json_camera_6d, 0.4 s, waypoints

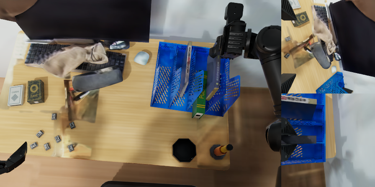R 299 -152 972, 5 4 100, 99 14 -5, 16. L -390 125 772, 32 -49 81, 92 38 -13, 108. Camera 1071, 0 -34 -94
{"right": {"position": [0.299, -0.152, 0.972], "rotation": [0.137, -0.990, 0.029, 0.989, 0.135, -0.051], "gripper": 0.016}, "left": {"position": [-0.390, 0.125, 0.772], "rotation": [0.240, -0.782, -0.576, 0.915, 0.380, -0.134], "gripper": 0.108}}

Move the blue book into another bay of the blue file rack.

{"right": {"position": [0.289, -0.170, 0.812], "rotation": [0.142, -0.990, 0.026, 0.989, 0.140, -0.050], "gripper": 0.000}, "left": {"position": [-0.390, 0.125, 0.772], "rotation": [0.240, -0.782, -0.576, 0.915, 0.380, -0.134], "gripper": 0.108}}
